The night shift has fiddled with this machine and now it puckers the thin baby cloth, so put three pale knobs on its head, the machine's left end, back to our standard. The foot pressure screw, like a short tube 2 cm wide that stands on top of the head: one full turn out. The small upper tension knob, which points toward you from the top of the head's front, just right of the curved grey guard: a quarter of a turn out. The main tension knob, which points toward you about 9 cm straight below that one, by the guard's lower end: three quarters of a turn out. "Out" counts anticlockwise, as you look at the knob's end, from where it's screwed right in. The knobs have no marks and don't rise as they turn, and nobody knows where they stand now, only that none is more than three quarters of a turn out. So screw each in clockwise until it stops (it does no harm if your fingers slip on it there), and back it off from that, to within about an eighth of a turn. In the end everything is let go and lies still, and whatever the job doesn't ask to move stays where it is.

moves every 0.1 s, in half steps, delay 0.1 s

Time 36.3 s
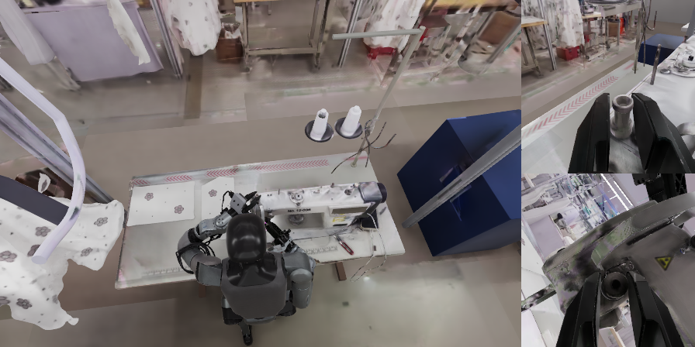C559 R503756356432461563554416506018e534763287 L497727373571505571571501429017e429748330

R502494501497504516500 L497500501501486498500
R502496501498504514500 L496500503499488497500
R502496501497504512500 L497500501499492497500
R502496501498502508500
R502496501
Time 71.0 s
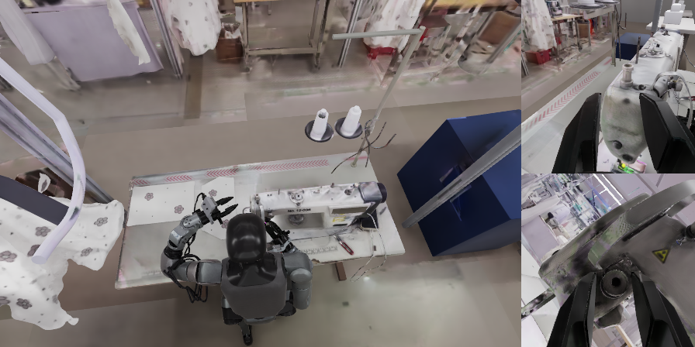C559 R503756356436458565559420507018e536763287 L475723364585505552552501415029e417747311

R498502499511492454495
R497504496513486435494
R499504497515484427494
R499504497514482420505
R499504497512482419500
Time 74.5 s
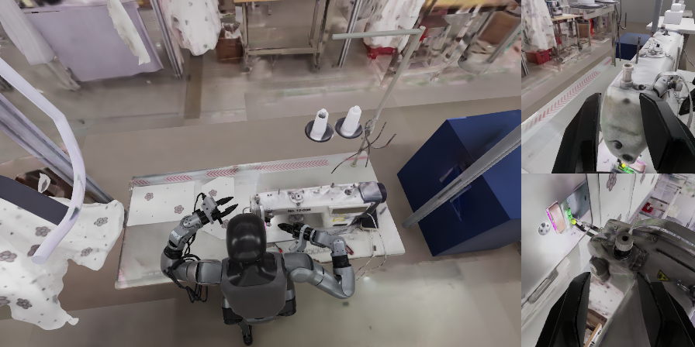C559 R519753352421544542449414495035e568742293 L475723364585505552552501415029e417747311

R539478507
R526484506
R513490502
R507492499
R501494498
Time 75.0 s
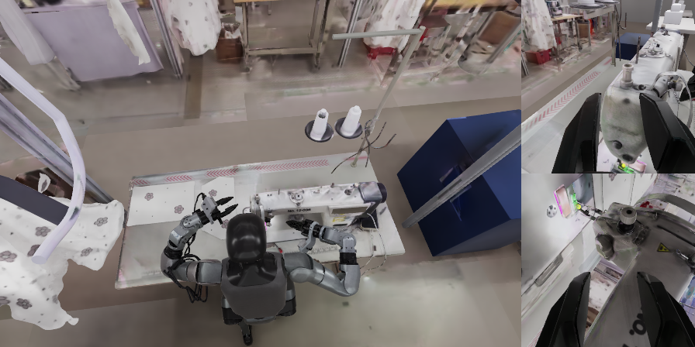C559 R525751353421544542449414495035e570739295 L475723364585505552552501415029e417747311

R501494498
R499496497
R499496497
R500496500
hold
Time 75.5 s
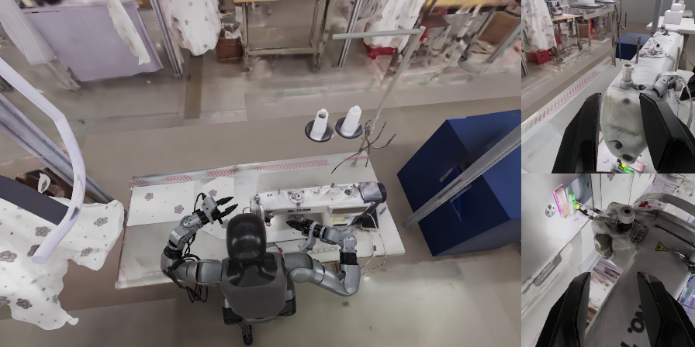C559 R525750353420543542450414495035e570739295 L475723364585505552552501415029e417747311

hold
hold
hold
hold
hold
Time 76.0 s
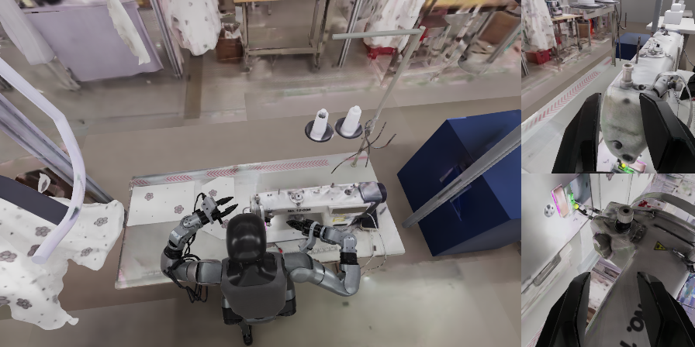C559 R525750353420543542450413495035e570739295 L475723364585505552552501415029e417747311

hold
hold
hold
hold
hold
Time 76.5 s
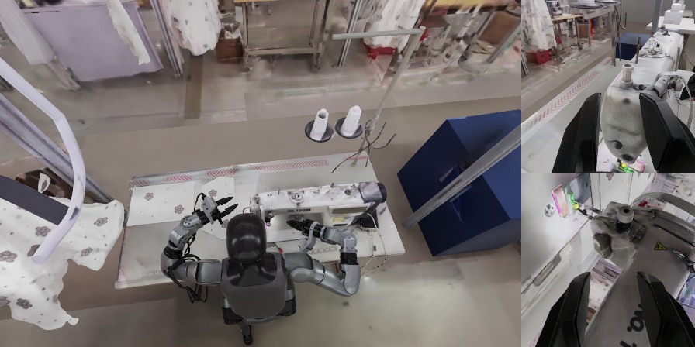C559 R525750353420543542450413495035e570739295 L475723364585505552552501415029e417747311

hold
hold
hold
hold
hold
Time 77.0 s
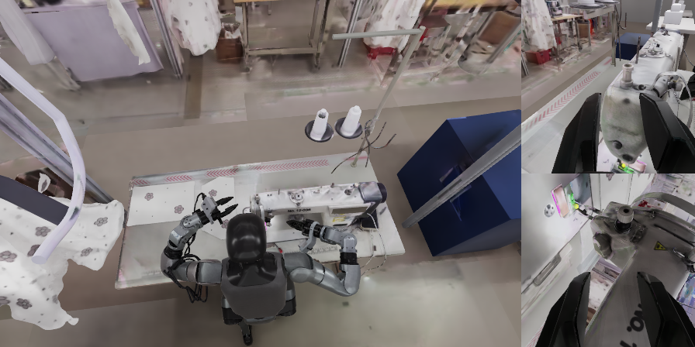C559 R525750353420543542450413495035e570739295 L475723364585505552552501415029e417747311

done
